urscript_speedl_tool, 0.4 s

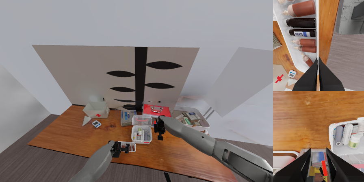R 222 794 387, 2 100 -1, -98 2 20, 43. L -164 830 246, 0 99 17, -5 17 -99, 2. Base. Camera 974, 0 58 81, 100 0 0

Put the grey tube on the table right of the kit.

speedl(in_tool([0.006, 0.228, 0.058, -0.04, -0.03, -0.16]), a=5) # right
rq_move(132) # right
speedl(in_tool([-0.008, 0.064, 0.185, -0.04, -0.01, 0.01]), a=5) # left
rq_move(255) # left
set_base([0.000, 0.000, 0.003])
